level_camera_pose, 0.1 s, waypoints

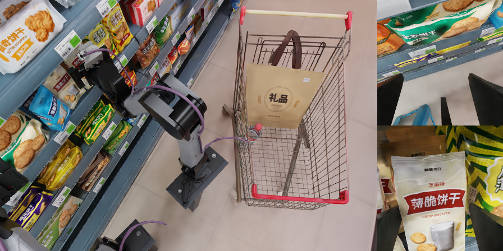R -347 638 539, -71 -12 69, 70 -1 71, 87. L -440 563 115, -57 59 57, 70 -1 71, 87. Camera 744, 1 90 43, 100 -1 0
R413659385429488569570499571087 L390641279443559557570499571087

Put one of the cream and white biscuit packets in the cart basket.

R410661387419490558558500581087
